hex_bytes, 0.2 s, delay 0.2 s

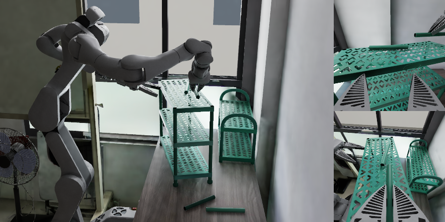R 145 542 1803, -4 70 71, 100 1 4, 15. L -54 629 2047, 93 36 -9, -11 3 -99, 118. Camera 1049, 0 34 94, 100 0 0

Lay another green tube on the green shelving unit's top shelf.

9F66F8A01800800800FFF800800800800800800033
